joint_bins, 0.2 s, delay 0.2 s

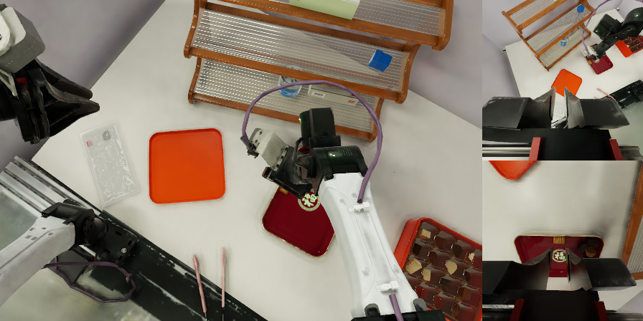R joints 38 123 100 -55 -18 -56, 340 -20 67, -3 37 -93, 100 8 0, 27. L joints 15 54 88 -71 36 24, 207 283 372, 80 -36 -48, -40 -92 1, 20. Camera 150 -1 762, 24 14 -96, 53 -85 1

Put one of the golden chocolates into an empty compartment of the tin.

128 128 127 128 128 128 78 128 128 128 128 128 128 58
